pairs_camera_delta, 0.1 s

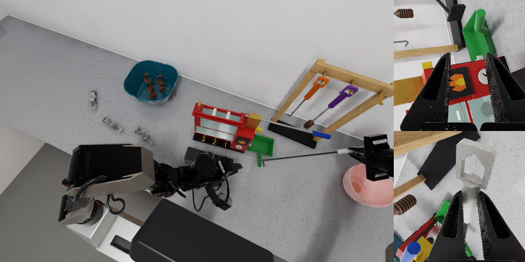R 490 64 581, -4 -11 99, 17 98 12, 16. L 129 123 600, 88 -7 46, -34 59 73, 31. Camera 727, 0 -42 -91

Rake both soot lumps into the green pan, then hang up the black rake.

R: position x=+4 y=+5 z=+26 rotation rx=-1.6 ry=+0.0 rz=+8.3 grip=-16 | L: position x=+0 y=+0 z=+0 grip=-1
